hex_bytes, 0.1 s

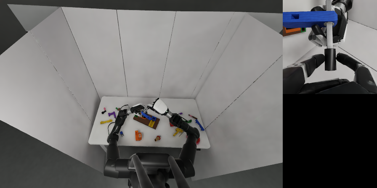R 76 788 521, -53 67 52, -70 -69 18, 19, tips -7 130 175, -6 171 176, -9 119 108, -35 125 113, -59 129 105. L 44 854 487, 58 -6 -81, 61 -63 49, 18, tips 7 130 179, 7 171 178, 12 121 112, 39 124 115, 64 129 106. Camera 1200, 1 77 64, 100 -1 0

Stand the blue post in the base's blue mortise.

81D80280E800800800FFF800800800800800800800800800800800800800800800800800800800800800FFF800800800800800800800800800800800800800800800
